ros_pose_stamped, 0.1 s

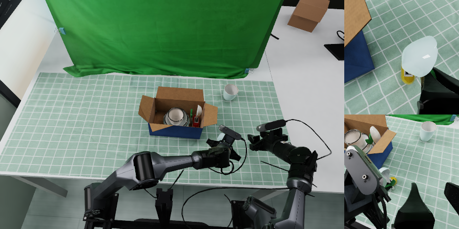R 256 -299 201, 66 26 -71, 35 -94 -1, 47. L 249 -199 91, 51 -28 -81, -49 -87 0, 7. Camera -121 29 938, 52 1 -85, 6 -100 3
right_pose: {position: {x: 0.2556, y: -0.2986, z: 0.2006}, orientation: {x: -0.909, y: -0.161, z: -0.376, w: 0.075}}
right_gripper: {position: 0.0475}
left_pose: {position: {x: 0.2492, y: -0.1988, z: 0.0907}, orientation: {x: 0.921, y: -0.242, z: 0.296, w: 0.075}}
left_gripper: {position: 0.0070}

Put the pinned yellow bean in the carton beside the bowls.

right_pose: {position: {x: 0.2553, y: -0.2983, z: 0.2005}, orientation: {x: -0.910, y: -0.161, z: -0.376, w: 0.075}}
right_gripper: {position: 0.0479}
left_pose: {position: {x: 0.2488, y: -0.1971, z: 0.1047}, orientation: {x: 0.922, y: -0.241, z: 0.293, w: 0.078}}
left_gripper: {position: 0.0000}
